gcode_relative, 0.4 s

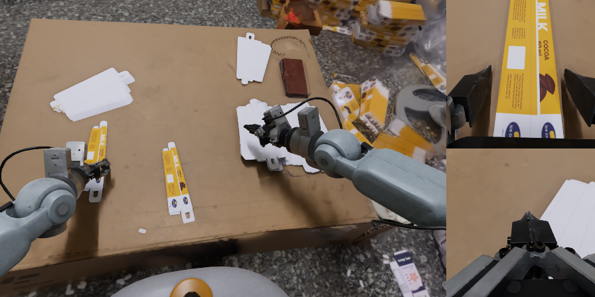R 545 -197 92, 62 47 -62, 52 -84 -12, 0. L 500 249 14, 64 -5 -76, -7 -100 0, 70. Camera 121 35 804, 44 -19 -88, -13 -98 15

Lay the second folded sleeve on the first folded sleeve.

T2 G91 G1 X0.3 Y-0.7 Z-2.9 A0.1 B0.3 C0.1 S44.4
